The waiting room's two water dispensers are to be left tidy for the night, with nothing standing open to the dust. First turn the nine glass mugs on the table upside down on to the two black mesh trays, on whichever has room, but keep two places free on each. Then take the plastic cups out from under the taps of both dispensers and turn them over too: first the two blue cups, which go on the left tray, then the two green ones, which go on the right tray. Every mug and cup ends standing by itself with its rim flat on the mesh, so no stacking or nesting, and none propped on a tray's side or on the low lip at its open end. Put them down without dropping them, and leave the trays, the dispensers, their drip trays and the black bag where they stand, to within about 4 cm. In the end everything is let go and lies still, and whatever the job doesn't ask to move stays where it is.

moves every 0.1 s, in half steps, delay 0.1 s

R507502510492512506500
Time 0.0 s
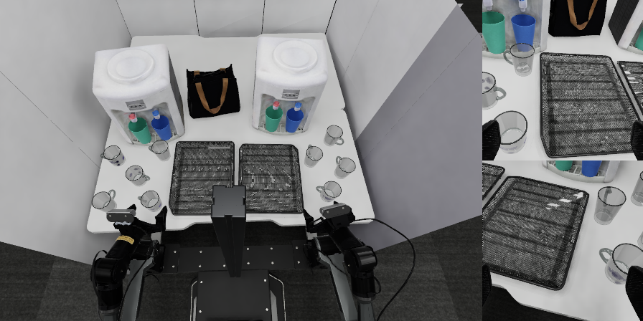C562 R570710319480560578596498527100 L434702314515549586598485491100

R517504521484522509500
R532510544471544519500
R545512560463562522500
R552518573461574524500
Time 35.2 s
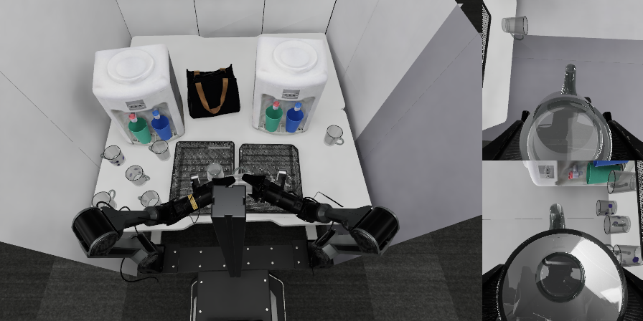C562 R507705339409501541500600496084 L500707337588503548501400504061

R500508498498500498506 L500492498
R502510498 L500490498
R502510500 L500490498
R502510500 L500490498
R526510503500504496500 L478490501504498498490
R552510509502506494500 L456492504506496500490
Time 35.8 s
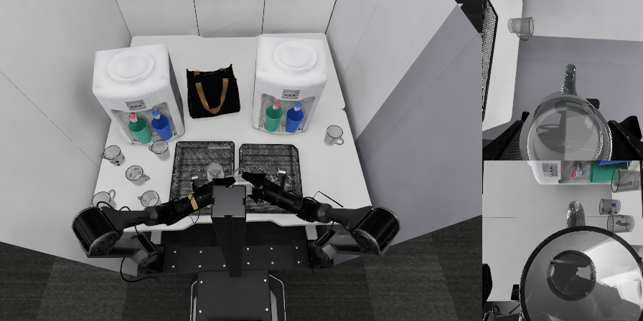C562 R507704339409501541499600497099 L500708337587505548502400506061

R578514546515522481500 L431498518519486517490
R588516579526536469500 L418506530530478532490
R593522605530546455500 L418514540538472546490
R594526617531552448500 L420518544539470552490
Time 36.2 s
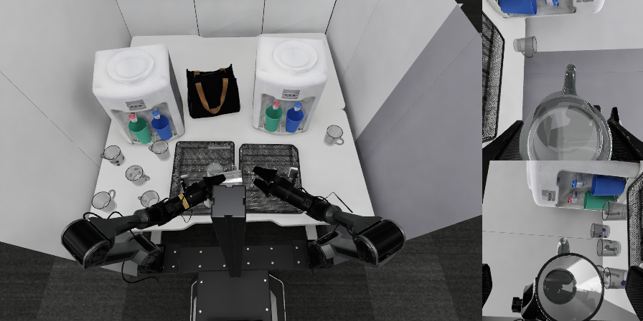C562 R519705348415504553508600506099 L490708341583507556511401496061

R598524619529552443500 L422522542535470558490
R604522617527552441500 L420522540533470562490
R614524614519552439500 L418526538527472563490
R621530608511550436500 L416530536523472565490
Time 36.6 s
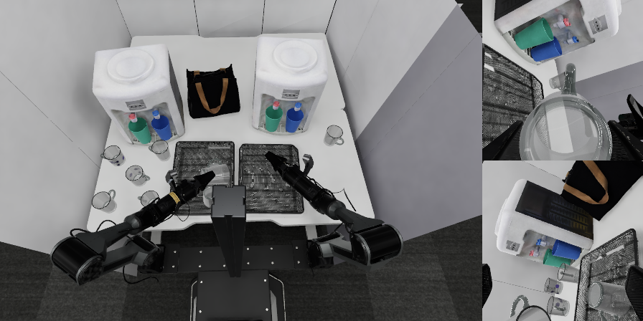C562 R534707366436514575540590516099 L477711347569519569543412481061

R629534599503548434500 L418532532517478567490
R636538591497546432500 L420532528513482569490
R640540581490542429500 L425534522506488570490
R642542573482540431500 L431534516500494570490
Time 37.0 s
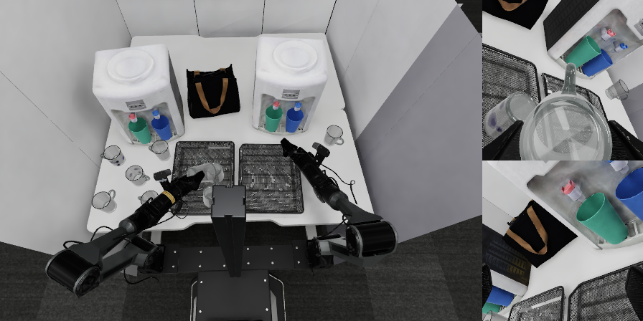C562 R554710382465528590572570506099 L465719351551537578575436481061

R645548563471534432500 L439536509492502570490
R645552556463528434500 L446540503487508567490
R642556549455518438500 L456540496481516563490
R636558543447508441500 L462542492479522561490
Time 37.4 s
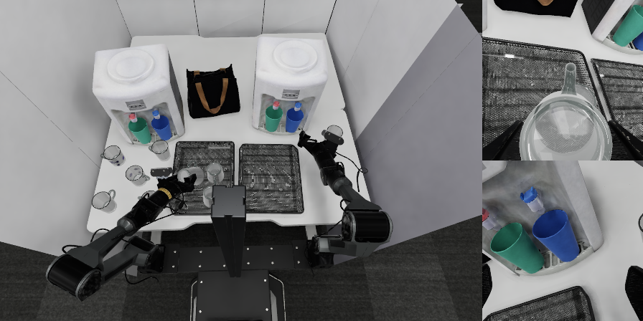C562 R575715392493543590590542487099 L456725352537554575591463482061

R616556536448500453500 L473546487473532557490
R583546526457490470500 L483534489478524537490
R581548528455480474500 L491534484474526533490
R578548544455462482500 L497538478470532531490
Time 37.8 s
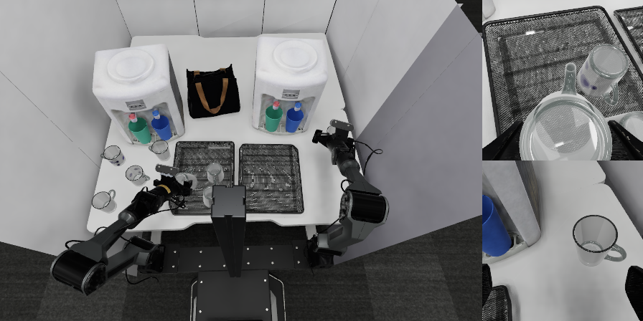C562 R596723400511565575597508479099 L451732350527574562595490470061

R575550558457448488500 L499544474466542534490
R559550565472432495500 L504552470467544528490
R546548570486424499500 L508556470469540520490
R527560563498436504500 L505556478477526513490
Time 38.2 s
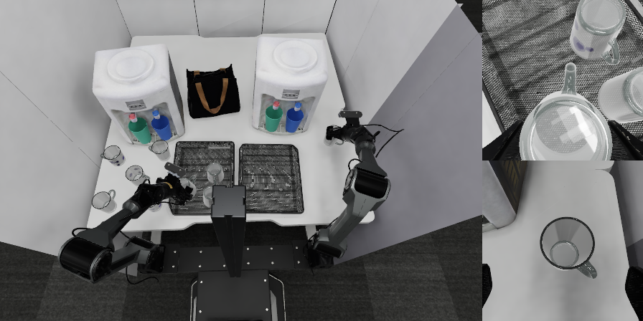C562 R609731411498578562600498505099 L451739346525587543587499450061

R509570555504452504500 L503554486486516505490
R496566536502472504500 L500542492492506502490
R491556524502484504500 L498534494
R490530509500492504500 L498520494
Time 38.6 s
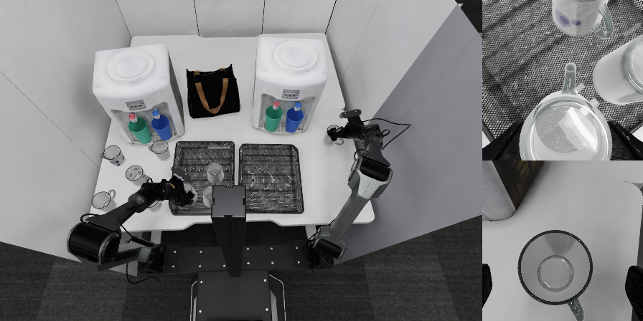C562 R612741419483578561596498528099 L452746344526590534581499442061

R492512506 L496512494
R496502504 L496508494
R496500502 L496506494
R494502502 L498506494
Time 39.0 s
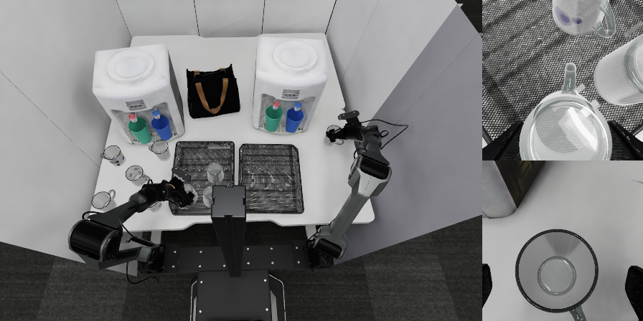C562 R612744420481578560595499531099 L452748344526590535581499442061

R494502502 L496506494
R496502500 L498506494
R496500500 L498504494
L500504494
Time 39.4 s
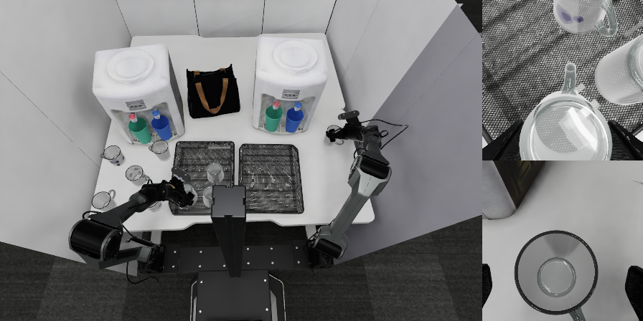C562 R612744420481577560595499531099 L452748344526590534582499442061

L500502496
hold
hold
hold
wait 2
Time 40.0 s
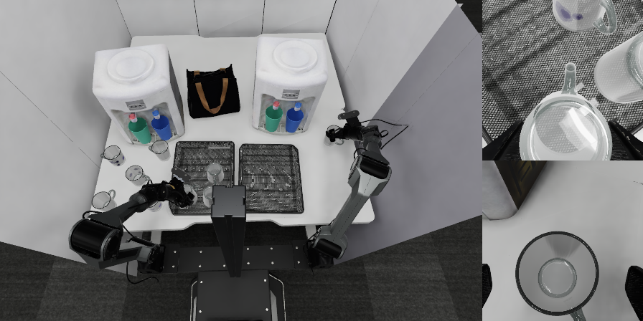C562 R612744420481577560595500531099 L452749344526591534582498442061

hold
hold
R498520506 L500510500
R495542514 L500522500
R493554518 L500528500
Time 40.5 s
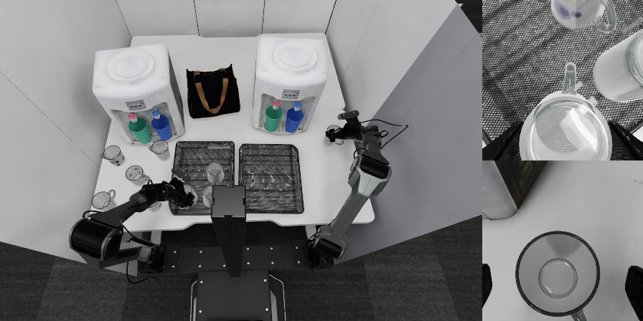C562 R611746420480577560595501531099 L452750343526591532582497442061

R493556520 L498526506
R493540518 L498516508
R493528516 L497510510
R495512512 L498506508
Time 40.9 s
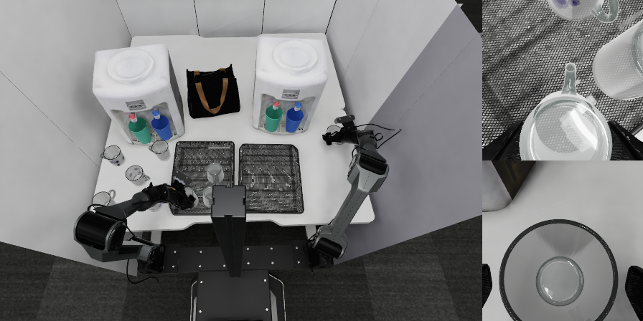C562 R611754422479578559595502531099 L452753343526591531581496442061

R497504510 L498504506
R500500506 L496504502
R498498506 L496504500
R498500504 L496504500
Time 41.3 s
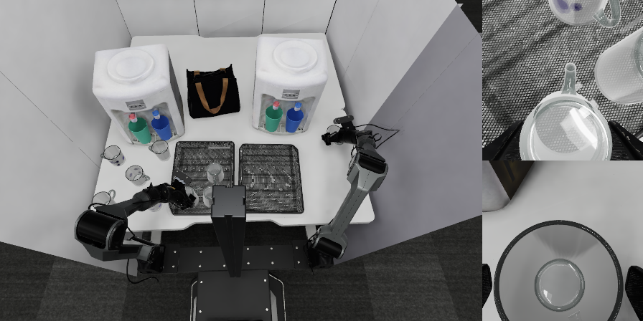C562 R610756423479578560595502531099 L452754344527591533582497442061

R498500504 L496504500
L496504500
L498502498
hold
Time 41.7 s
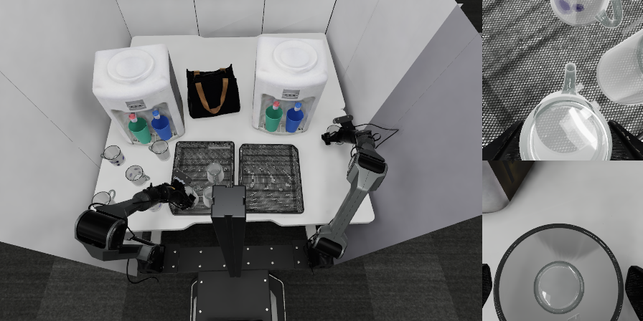C562 R610756423480577560595501531099 L452754344526590534582498442061

hold
hold
hold
hold
hold
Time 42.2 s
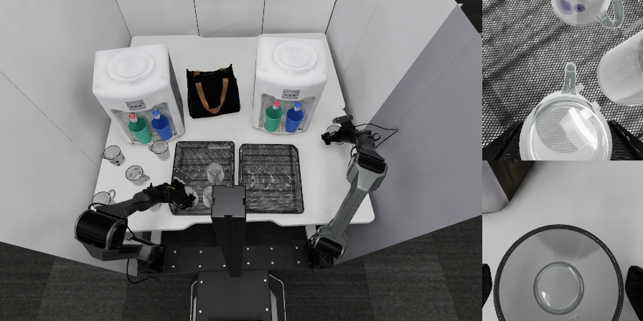C562 R610756423480577560595500531099 L452754344526590534582498443061

R500500500500500502460 L500502498498500502532
R500500500500500502460 L500502498498500502532
R500500500500500500460 L500476496498502498527
R502500500500500500460 L502450492500504496507
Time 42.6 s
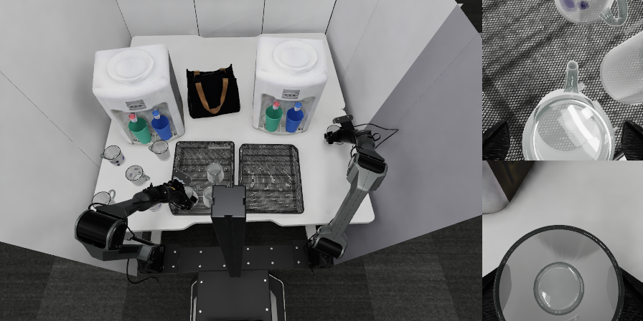C562 R610755423480577560595500531070 L451754344525591534582499443088

R498486498500502500460 L486410501510488495500
R494472496498502500460 L467382514518472495500
R475452483496514502490 L456388534531454488500
R455432470496524502490 L454406546539444482500
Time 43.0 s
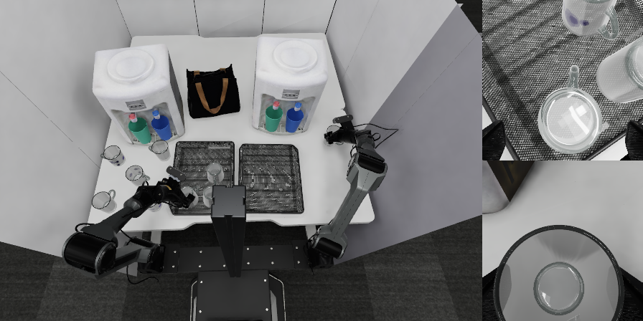C562 R610755423481578559595501530070 L449742344524588540586499450091

R432412452500536502490 L461422552544442470500
R423400444506544500490 L469426554550444465500
R417402436516548505490 L483424553550452455500
R415404432524548507490 L497420550551458447500
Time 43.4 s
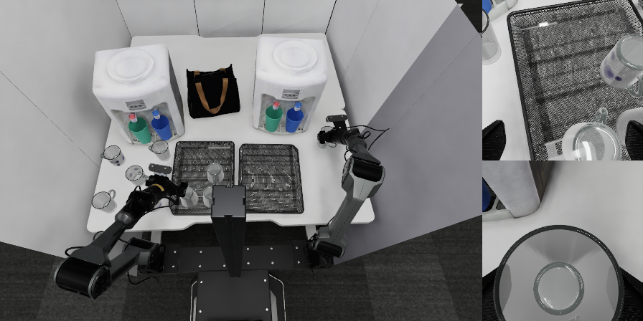C562 R598745414490580559599503512070 L443731351519574565597493479091

R415410436533544516490 L512422543547470440500
R415412442541540522490 L522424535543476436500
R404412451546534532490 L537426526534486432500
R433430471539522530490 L533444518524498453500
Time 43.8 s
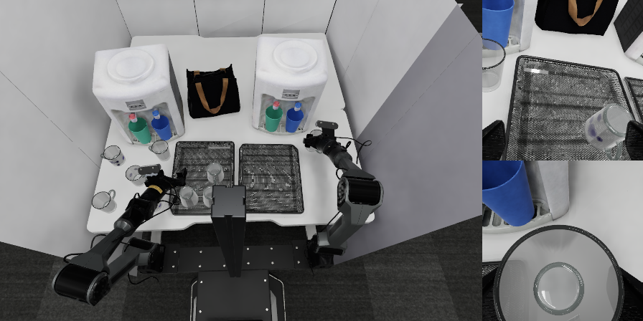C562 R581734402498572570599511492070 L444722357523551583594466495091

R423428472544518540490 L541446512520504453500
R402426467545506552490 L552450507517510449500
R370416459551498567490 L564450505513512437500
R350414454544486578490 L574454498505518432500
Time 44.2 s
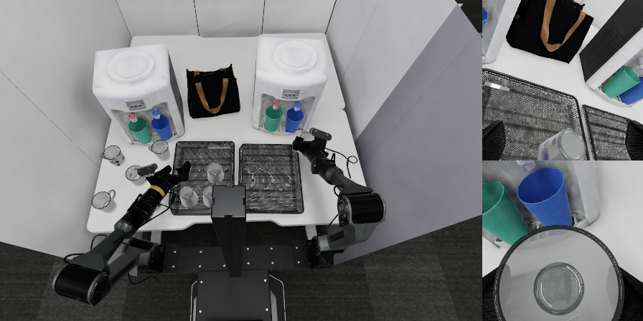C562 R567727395491557581593535486070 L450714358535533587581442489091

R346414450538478582490 L578460494499524432500
R347418440526470585490 L579466486491528433500
R347420430518464587490 L581470480487532435500
R354426416506458586490 L579474474481534439500
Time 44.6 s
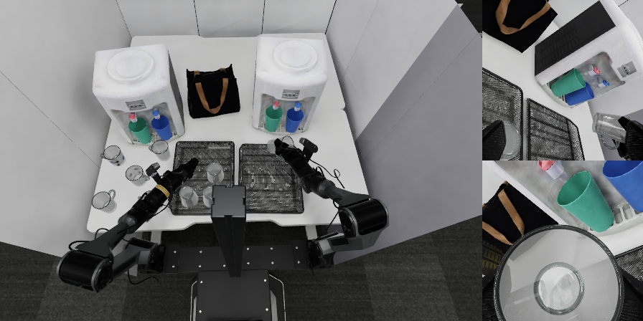C562 R546720387467539586574567498070 L460710358551521583557419485091

R359428407500454584490 L578474472479534441500
R365432397490450582490 L578478468475536443500
R371436389482446579490 L578478466471536444500
R395444397479450567490 L572478468474532455500
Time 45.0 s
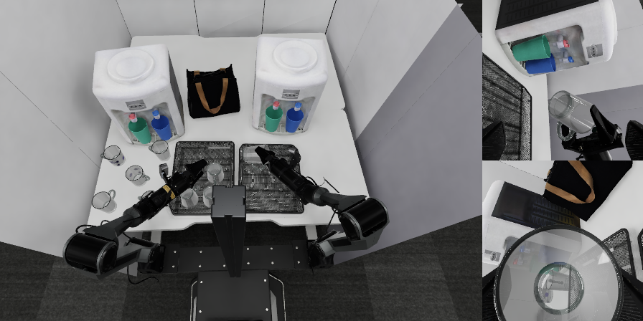C562 R521712371434519572534594506070 L474709353571510569521402493091

R417454408477456555490 L567478473478528463500
R442464429482466541490 L557478487489518475500
R459468446486474531490 L546478498497510484500
R476472467495484522490 L528480505503504490500
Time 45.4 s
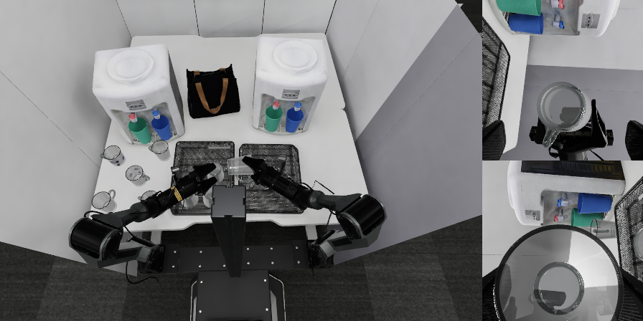C562 R508709358417509555508600497070 L484709348582506557503400506091

R487474481499492516490 L514480509506500494500
R493476490503494512490 L508480508508500496500
R494478492503496510490 L506480506508500496500
R496478494503496510490 L506480506506500496500
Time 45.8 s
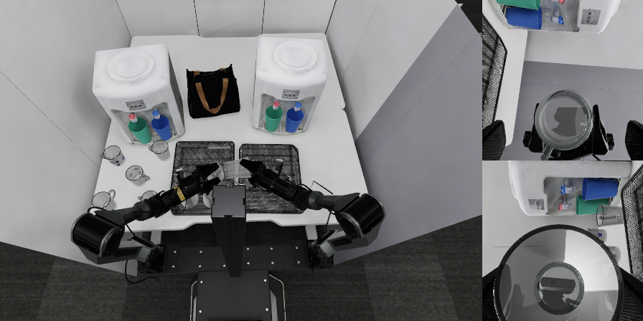C562 R506708355415507551505600494070 L486709349582505557501400507091

R496478494503496510490 L506480506506500496500
R496480494504498508490 L504484506506500498500
R498486496 L502490504
R500494498 L500494502
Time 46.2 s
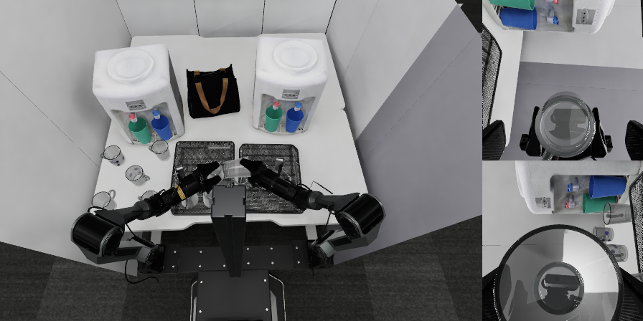C562 R506706355414504551501600495070 L486707349582503557500400505091

R500496500
R500496500
hold
hold
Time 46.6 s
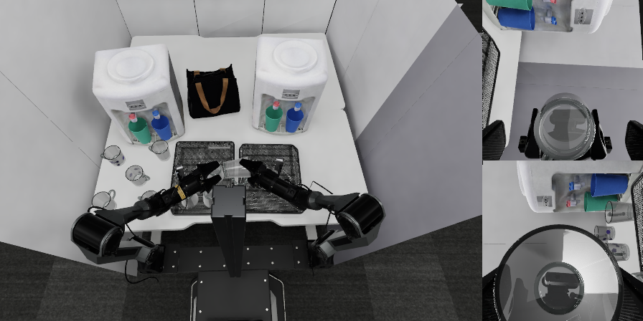C562 R505706354414503550501600495070 L487706350582503557500400504091

hold
hold
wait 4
L528500503500500498495
L556500507500500498495
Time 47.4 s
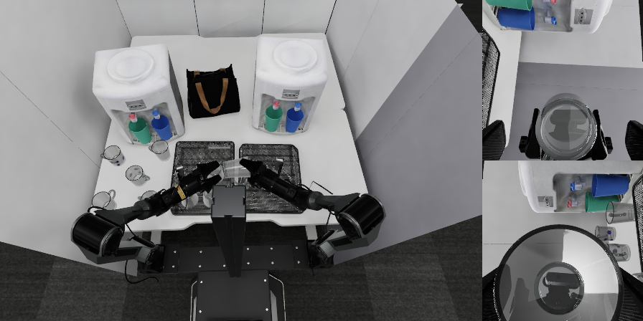C562 R505706354414503551501600496070 L487706349582502557500400504091

L564504511500500500490
L555508513498498502490
L536514510496496504490
L522514507496496504490
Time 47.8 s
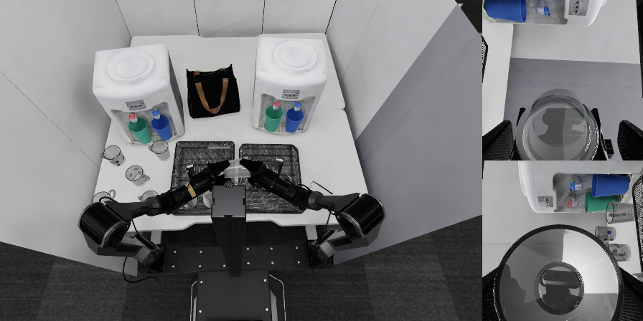C562 R505706354414503550501600496070 L496705350583500556498400503080

L510514505498498506490
L504514504498498506490
L502512502498500504490
L502510500498500504490
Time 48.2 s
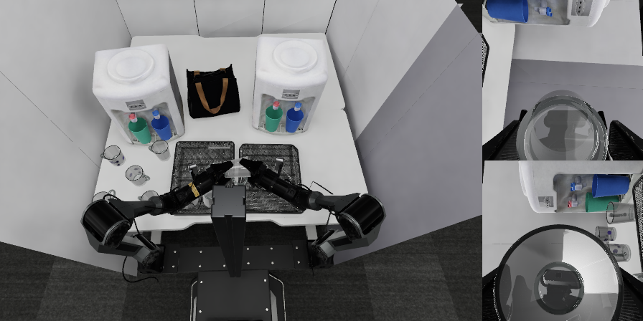C562 R505705355414502551500600496070 L498706351582501557498400504063

L502508502500500502490
L502506500500500502490
L502506500500500502495
L502506500500500502495
